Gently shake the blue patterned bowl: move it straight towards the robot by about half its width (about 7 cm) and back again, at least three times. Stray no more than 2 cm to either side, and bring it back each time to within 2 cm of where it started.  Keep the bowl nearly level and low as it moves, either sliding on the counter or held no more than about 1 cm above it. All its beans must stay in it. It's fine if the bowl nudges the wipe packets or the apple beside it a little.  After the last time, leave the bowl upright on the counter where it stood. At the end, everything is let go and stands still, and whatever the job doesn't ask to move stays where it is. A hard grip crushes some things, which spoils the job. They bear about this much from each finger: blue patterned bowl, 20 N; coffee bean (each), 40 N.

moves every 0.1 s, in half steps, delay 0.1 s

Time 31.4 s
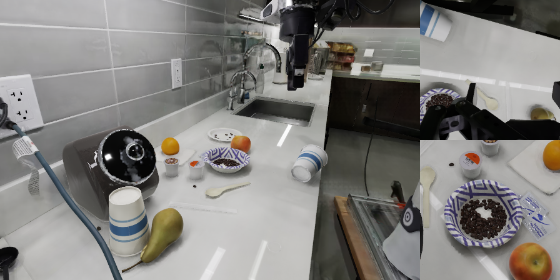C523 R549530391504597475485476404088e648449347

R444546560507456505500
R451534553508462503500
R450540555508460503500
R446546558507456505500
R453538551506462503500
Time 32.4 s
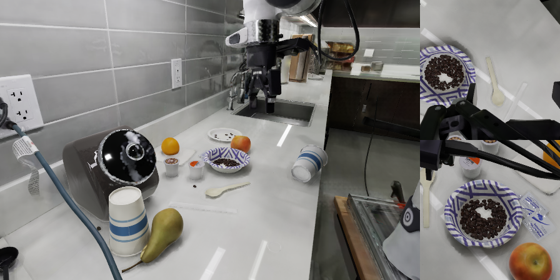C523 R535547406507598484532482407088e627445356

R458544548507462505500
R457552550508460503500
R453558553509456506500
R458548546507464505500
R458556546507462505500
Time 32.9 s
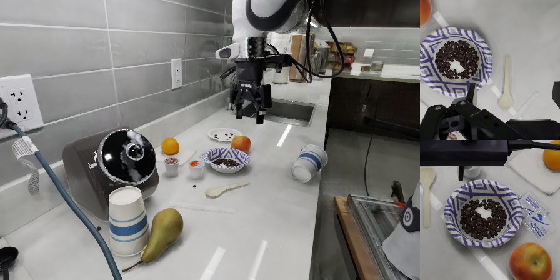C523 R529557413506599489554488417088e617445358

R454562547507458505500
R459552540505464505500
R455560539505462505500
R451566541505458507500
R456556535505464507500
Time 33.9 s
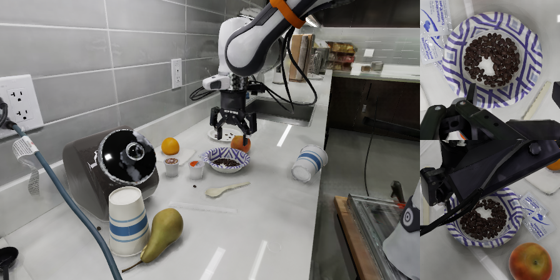C523 R519577423503600498584496446088e597449362

R474526522501484504500
R477522518501486504500
R477520516501488504500
R479520517501488504500
R479520517501488504500
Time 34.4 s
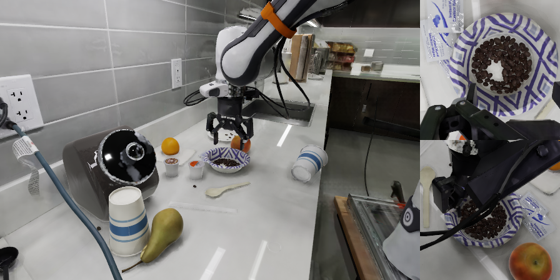C523 R517582425502600500589498454088e593451362

R479520517501490506500
R481514515499492504500
R484510512499496504500
R484504510
R485502508
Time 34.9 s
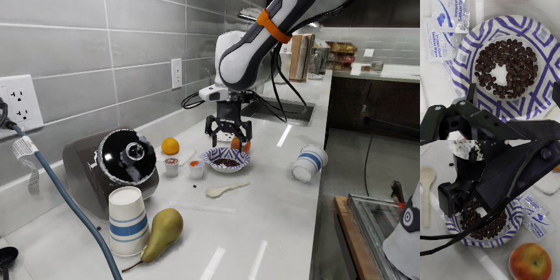C523 R517584426502600500590498457088e591452363

R485502508
R485502508
R485502508
R485502508
R485502508
R489502508
R493502507
R497502504
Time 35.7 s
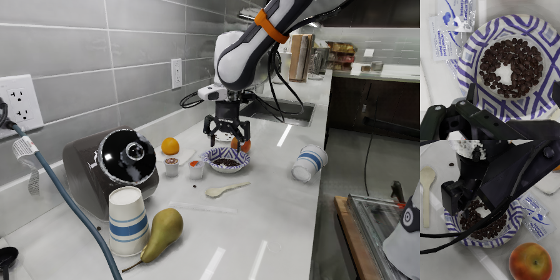C523 R515584427500600500591500458088e590452363

hold
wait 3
R504514499
R510530502
R512550502
R514564500
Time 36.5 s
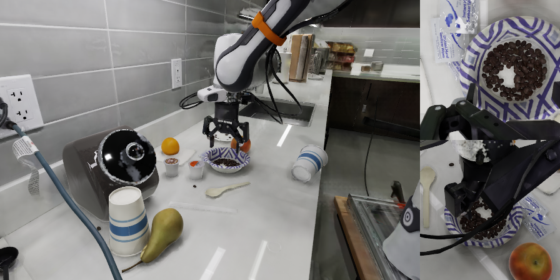C523 R515587428500600500591500458088e587453364

R512562498
R509552497
R507532497
R505518497
R511502494
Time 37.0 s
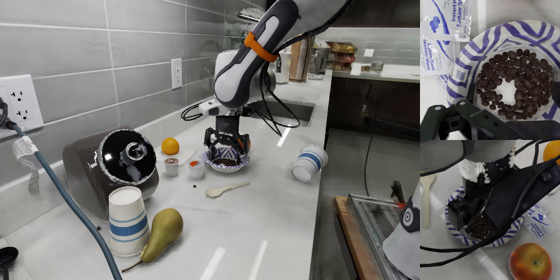C523 R516596428501600500591499458088e583456365

R518492491
R535490482
R553486472
R575484462
R588482456
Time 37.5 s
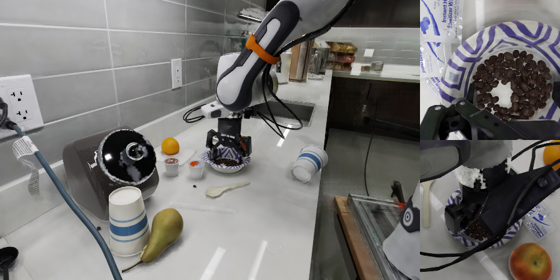C523 R520597427501600500590499457088e585455365

R593482452
R589486452
R572490455
R557494461
R528496476
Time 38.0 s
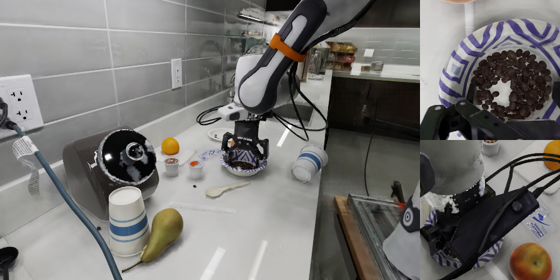C523 R532597422500600499591499458088e592452364

R504500488
R470500507
R444502519
R446504520
R437506526
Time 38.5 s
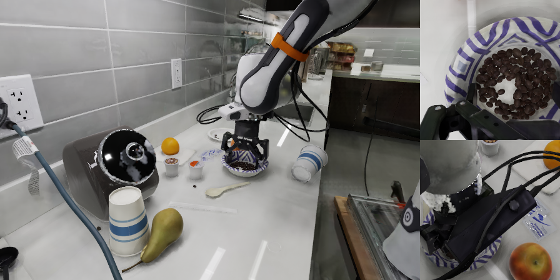C523 R527596423498600501591502458088e591452364

R432506529
R447504524
R456500521
R465496517
R491490505
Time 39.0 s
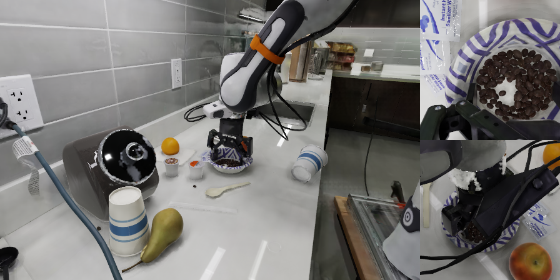C523 R517597428498600501591502458088e584455365

R511486494
R547488475
R575486462
R573484463
R584482457
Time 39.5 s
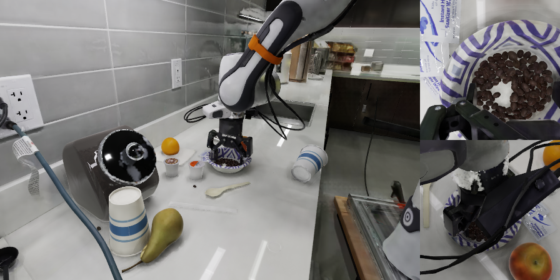C523 R521597426500600500591500458088e585455365

R589482454
R576486460
R567490460
R557494463
R530498477
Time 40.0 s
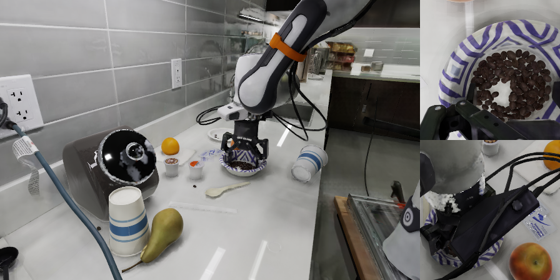C523 R532597422500600499591499459088e592452364

R508502489
R472500508
R444502519
R446504520
R437506524
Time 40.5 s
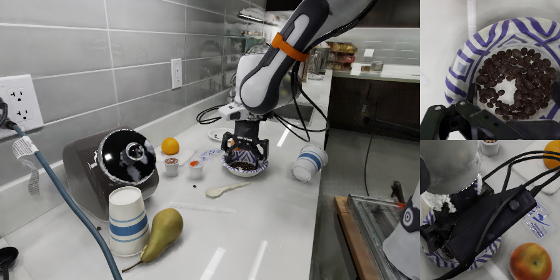C523 R527596423498600501591502458088e591452364

R434506530
R447504524
R456498521
R465496517
R489490504
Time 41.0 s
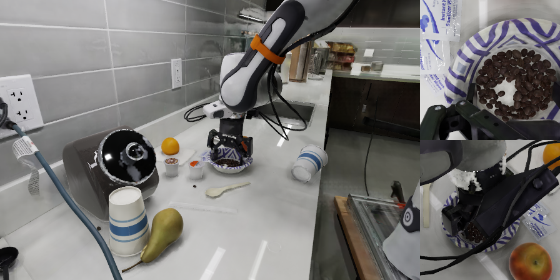C523 R517597428498600501591502458088e584455365

R511488494
R547488475
R575486462
R573484463
R584482457
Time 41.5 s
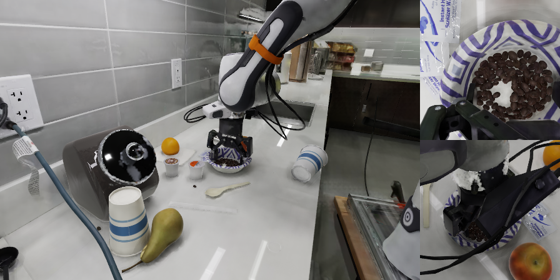C523 R521597426500600500591500458088e586455365

R591482454
R576486460
R567490460
R556494465
R530498477
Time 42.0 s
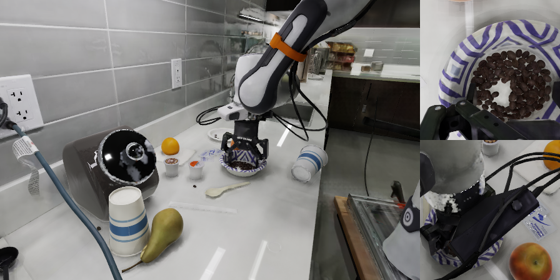C523 R531597422500600499591499459088e592451364

R510502489
R475500506
R455500517
R450502518
R452506519
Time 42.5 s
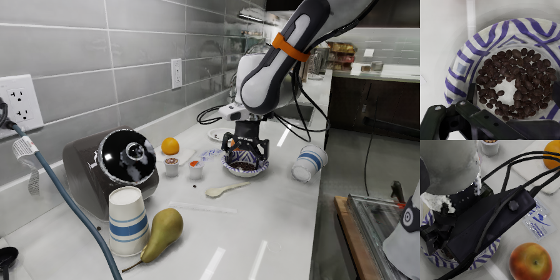C523 R528596423498600501591502458088e592452364

R459508518
R463506514
R469502513
R474500510
R485500506
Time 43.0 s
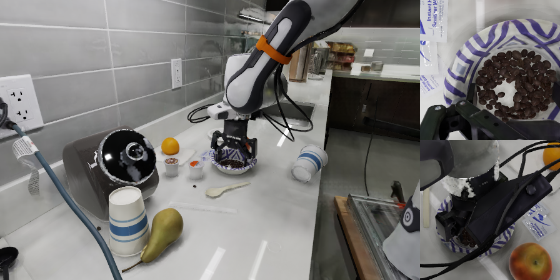C523 R520597426498600501591502458088e586454365

R487498504
R489496502
R488494502
R488492502
R490494500
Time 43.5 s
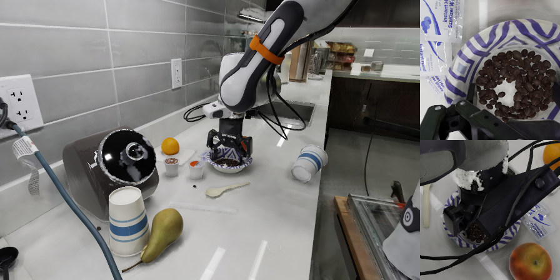C523 R517597428499600501591502458088e584456366

R494496499
R499498496
R503500494
R503498494
R505498495
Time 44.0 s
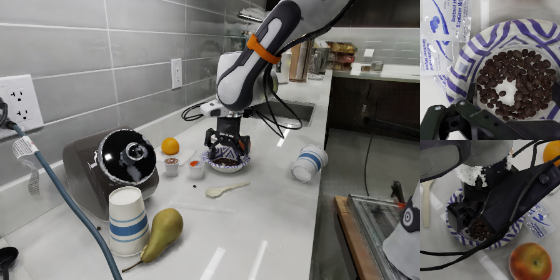C523 R516596428499600501591502458088e583456366

R503498494
R503498494
R503498492
R505498493
R505498493
R505498493
R505498493
R505498493
R503498494
R501498496
R500498498
hold
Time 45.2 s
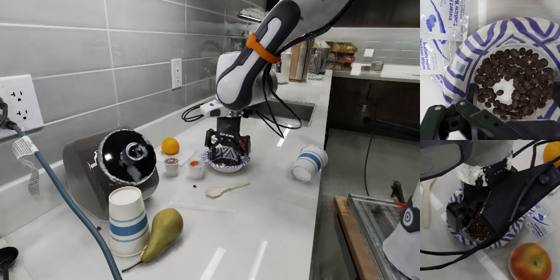C523 R517596428500600500591500458088e583456366

hold
R502486498
R507472497
R511438496
R515406492
R526376490
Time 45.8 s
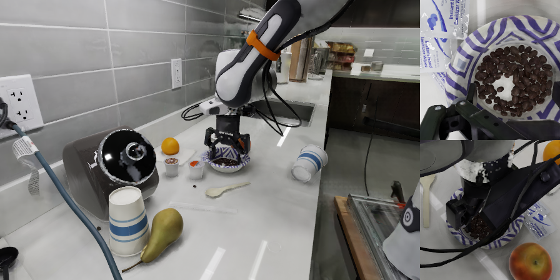C523 R516592427500600499591499458088e587454365

R535360485
R542368481
R547386475
R540428476
R532464479
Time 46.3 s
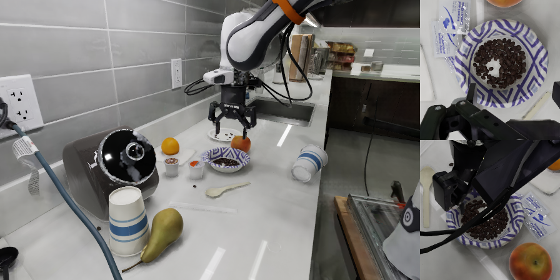C523 R520570427500600499590500457088e601448362

R523492484
R518504489
R516506490
R513502492
R511502494
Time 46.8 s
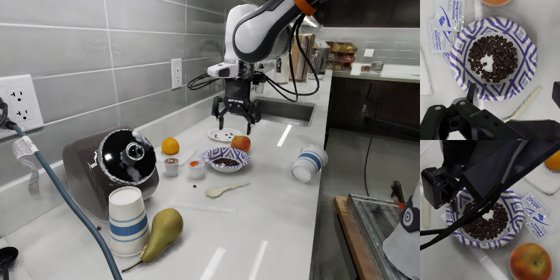C523 R522568425500600498590500457088e605447361

R511500494
R511500494
R511500494
R511500494
R511500494
R509500493
R507498495
R503498496
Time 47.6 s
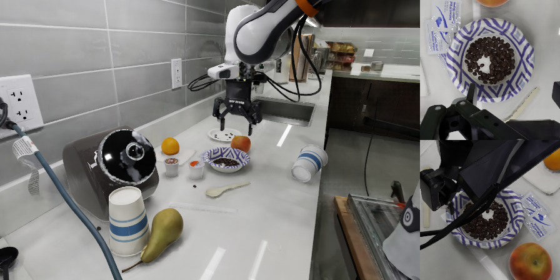C523 R523569425501600499591499458088e606447361

hold
hold
hold
hold
hold
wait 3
